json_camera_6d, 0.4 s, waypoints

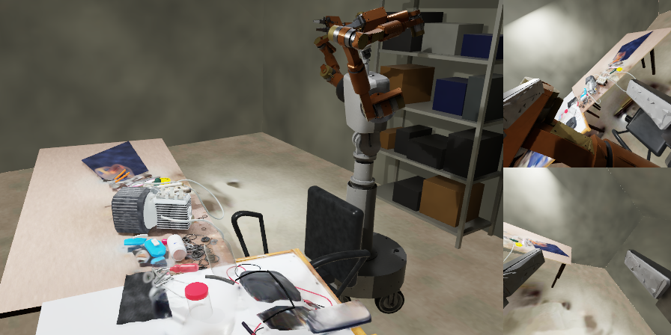R 392 -855 2660, -99 1 -12, -9 -73 67, 84. L 366 -520 1734, -95 30 0, 10 29 95, 84. Base. Head 0 25. Camera 798, 0 -94 -34
{"right": {"position": [0.392, -0.855, 2.660], "rotation": [0.080, -0.681, -0.728, -0.095, -0.732, 0.675], "gripper": 0.084}, "left": {"position": [0.366, -0.520, 1.734], "rotation": [-0.281, -0.908, 0.310, 0.096, 0.295, 0.951], "gripper": 0.084}, "base": [0.000, 0.000, 0.000], "head": [0.000, 0.430]}

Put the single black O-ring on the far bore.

{"right": {"position": [0.392, -0.855, 2.660], "rotation": [0.080, -0.680, -0.729, -0.094, -0.733, 0.674], "gripper": 0.084}, "left": {"position": [0.366, -0.520, 1.734], "rotation": [-0.281, -0.908, 0.310, 0.096, 0.295, 0.951], "gripper": 0.084}, "base": [0.018, -0.008, -0.015], "head": [0.000, 0.430]}
